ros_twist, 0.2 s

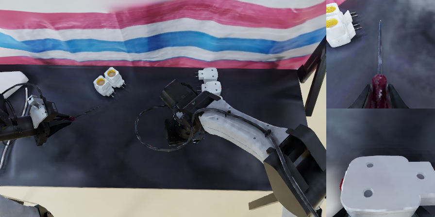R 265 -25 44, 0 24 -97, 19 -95 -24, 42. L 304 299 83, 38 -75 -54, -89 -46 2, 16. Camera 1 -8 877, 39 3 -92, 2 -100 -2

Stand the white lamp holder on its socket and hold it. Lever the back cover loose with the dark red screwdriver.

right_twist: {linear: {x: -0.004, y: -0.003, z: 0.007}, angular: {x: 0.33, y: -0.47, z: 0.43}}
right_gripper: {position: 0.000}
left_twist: {linear: {x: -0.006, y: -0.071, z: 0.019}, angular: {x: 0.01, y: 0.00, z: -0.38}}
left_gripper: {position: 0.000}
